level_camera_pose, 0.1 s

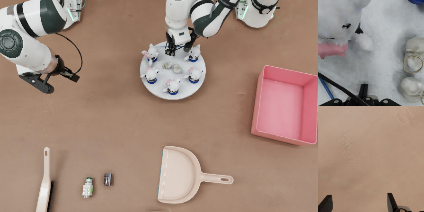R -387 828 440, 0 97 26, -84 -14 52, 77. L 42 962 608, -3 100 -5, -44 -6 -90, 1. Camera 1047, -2 94 34, 100 2 0
R403707360500597526416486552077 L511740402497600495456494410001

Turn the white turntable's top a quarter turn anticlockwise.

R403707360500597526416486552078 L508745402500600499465499407000
